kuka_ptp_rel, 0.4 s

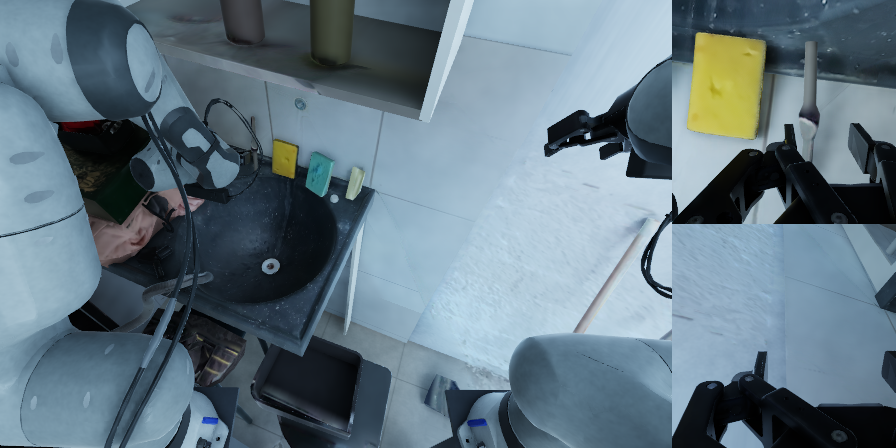R joints -4 -64 -8 -161 -2 125 -6, 345 -364 541, 47 2 -88, 2 100 3, 88. L joints -1 28 5 -121 -136 144 148, 685 291 249, 80 -34 -49, 34 94 -10, 45. Camera -93 30 888, 63 -2 -78, 0 -100 2

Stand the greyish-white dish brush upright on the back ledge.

L: PTP_REL {A1 -2.36, A2 -5.95, A3 4.17, A4 -6.96, A5 2.93, A6 -0.67, A7 -2.25}
L: GRIP(45.6)
